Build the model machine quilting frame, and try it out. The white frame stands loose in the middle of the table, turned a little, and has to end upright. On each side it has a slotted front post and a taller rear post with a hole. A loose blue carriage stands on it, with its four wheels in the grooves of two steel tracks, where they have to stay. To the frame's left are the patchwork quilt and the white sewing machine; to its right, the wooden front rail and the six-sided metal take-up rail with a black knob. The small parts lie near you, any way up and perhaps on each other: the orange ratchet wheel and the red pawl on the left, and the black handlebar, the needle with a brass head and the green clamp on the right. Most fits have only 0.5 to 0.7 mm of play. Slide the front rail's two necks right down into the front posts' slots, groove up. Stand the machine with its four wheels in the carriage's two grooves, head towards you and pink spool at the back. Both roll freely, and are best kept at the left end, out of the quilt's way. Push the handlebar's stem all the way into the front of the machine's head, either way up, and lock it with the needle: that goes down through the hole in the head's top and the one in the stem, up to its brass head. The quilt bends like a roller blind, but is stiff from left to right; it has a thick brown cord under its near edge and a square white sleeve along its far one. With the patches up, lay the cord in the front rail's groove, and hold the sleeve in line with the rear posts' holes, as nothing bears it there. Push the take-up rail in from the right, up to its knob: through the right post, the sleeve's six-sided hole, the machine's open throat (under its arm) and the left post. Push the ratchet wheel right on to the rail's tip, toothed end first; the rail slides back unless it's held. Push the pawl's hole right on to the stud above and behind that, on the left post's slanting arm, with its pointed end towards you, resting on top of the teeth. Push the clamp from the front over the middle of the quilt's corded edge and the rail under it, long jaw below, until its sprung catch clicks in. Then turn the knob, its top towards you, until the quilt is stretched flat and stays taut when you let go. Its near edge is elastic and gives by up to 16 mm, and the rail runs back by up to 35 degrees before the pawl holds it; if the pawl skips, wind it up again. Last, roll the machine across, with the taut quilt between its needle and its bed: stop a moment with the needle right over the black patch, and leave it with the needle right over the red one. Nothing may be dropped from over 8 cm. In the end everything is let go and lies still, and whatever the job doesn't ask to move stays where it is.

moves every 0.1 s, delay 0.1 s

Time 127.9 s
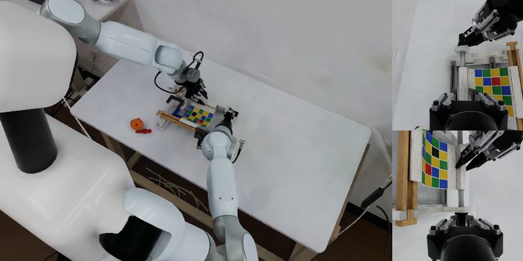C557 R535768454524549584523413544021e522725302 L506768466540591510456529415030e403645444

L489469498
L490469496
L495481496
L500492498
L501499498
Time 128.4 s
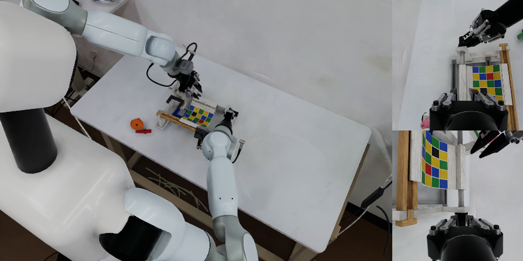C557 R535768454524549584523413544021e522725302 L502758465540591511456529415030e397637444

L501499498
L501499498
L501499499
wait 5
L492493489501505502510
L483487479501509503510
L485488482501508502507
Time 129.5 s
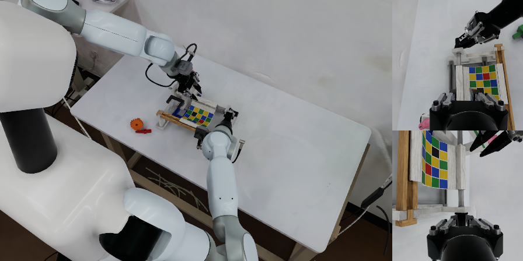C557 R535768454524549584523413544021e522725302 L499755461539592509451529418038e395635444

L479493485501508502500
L470494484501511503500
L467493485500511504500
L466495491500511503500
L464498495501511503500
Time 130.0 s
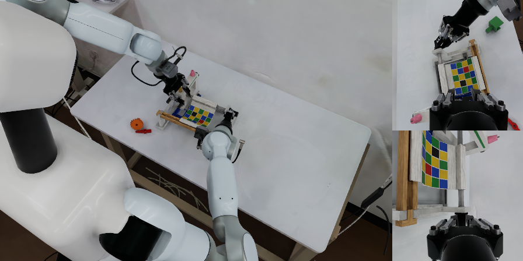C557 R535768454524549584523413544021e522725302 L487751454536593503435527429039e387627443

L462501498501509503500
L464500497500510503500
L462501498500510503500
L463501500500509502500e473497498
L462503499500510502500e472500498
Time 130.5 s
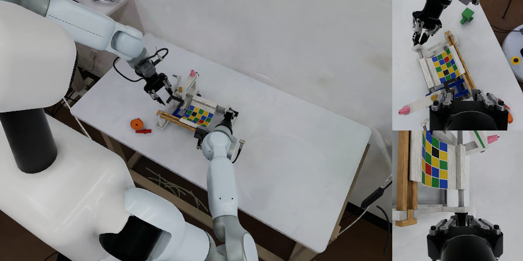C557 R535768454524549584523413544021e522725302 L468751453532595498422525442039e376622442

L462504499500511503500
L464505499500511503500
L467511503500511502500
L466517504499511502500
L468518505499510503500
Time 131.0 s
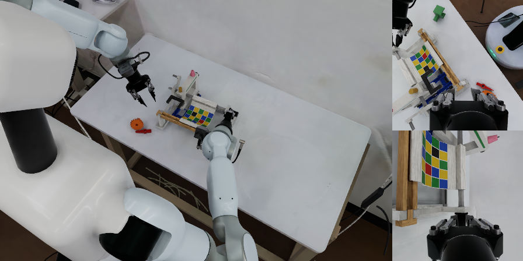C557 R535768454524549584523413544021e522725302 L452755453528596492411522460039e367623441

L473524507499510503500e493515504
L477529508500511502500e497520506
L479530508499510501500
L482530508499510501500
L483530510499508502500
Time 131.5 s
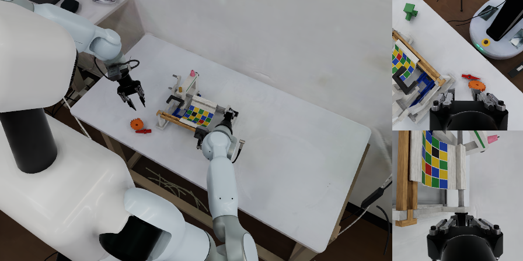C557 R535768454524549584523413544021e522725302 L441767457523596486404520478039e365630443

L486528507499507502500
L490522507500506501500
L493513503500504501500
L494511502499503501500
L495511502499503501500e501511502
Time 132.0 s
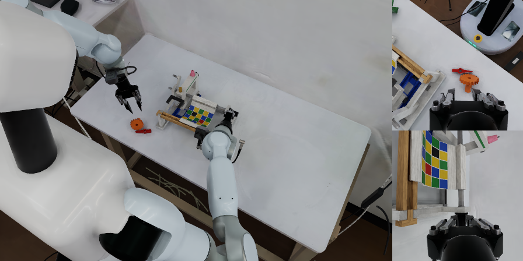C557 R535768454524549584523413544021e522725302 L437776460520597483403518486039e368635445

L494512503500503501500e501511502
L497509502500503500500
L496508502
L497508501499502501500
L496508501499503501500
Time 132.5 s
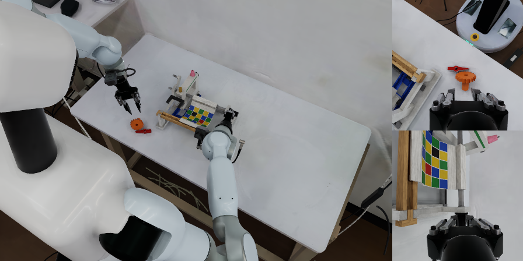C557 R535768454524549584523413544021e522725302 L435780461519597482402517491039e369639446

L496508502500503501500
L498505500
L499503498
L499501499
L499501499
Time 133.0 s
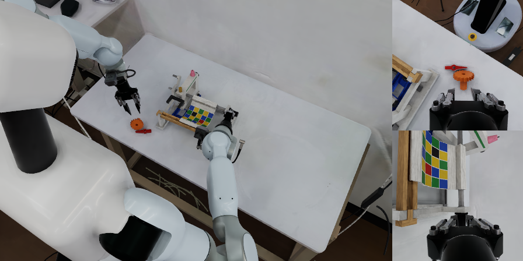C557 R535768454524549584523413544021e522725302 L434782462518597482402517493039e371640446

L499502499
L499502499
L499501499
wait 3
L501510498500500500494
L502518496500499501494
L501519495500499501495
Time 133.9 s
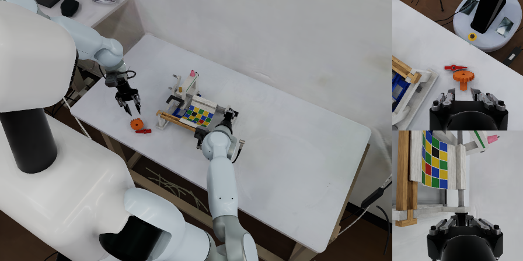C557 R535768454524549584523413544021e522725302 L434786461517597482401516493035e372642446

L503514497
L503511499
L504509498
L503508499
L503506500
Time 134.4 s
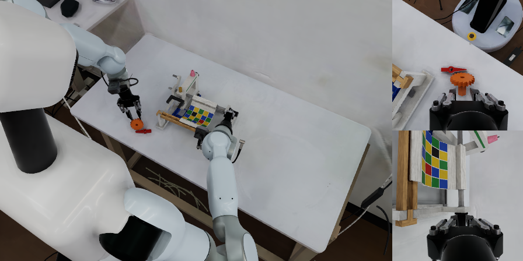C557 R535768454524549584523413544021e522725302 L435792460517597482401515493034e375646447

L503506500
L503506499
L503507499
L502504500
L502501500e497505500
